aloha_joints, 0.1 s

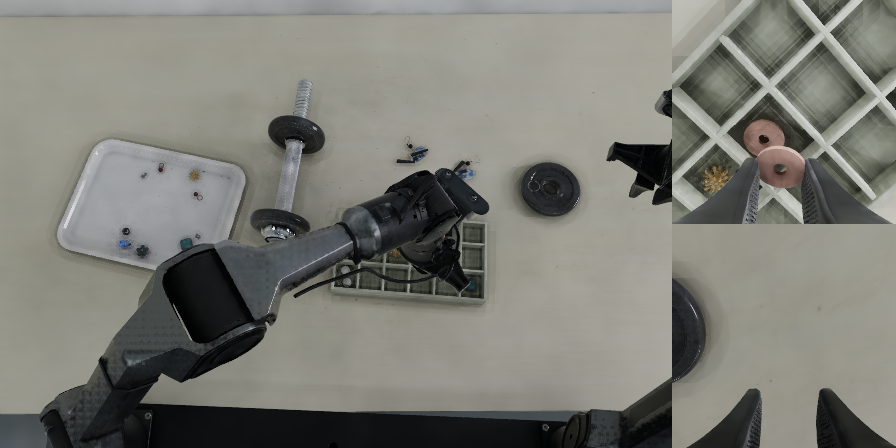R joints -20 108 -78 2 62 -2, 347 -423 106, 3 -1 -100, -33 -94 0, 26. L joints -58 130 -103 1 60 -8, 263 -107 54, 8 -12 -99, -76 -65 2, 20. Camera 0 2 855, 36 2 -93, 3 -100 -1
[-1.019, 2.267, -1.799, 0.019, 1.039, -0.146, 0.20, -0.349, 1.881, -1.353, 0.038, 1.084, -0.028, 0.26]

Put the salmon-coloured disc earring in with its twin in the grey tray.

[-1.023, 2.282, -1.787, 0.020, 1.008, -0.149, 0.15, -0.349, 1.881, -1.353, 0.038, 1.084, -0.028, 0.25]
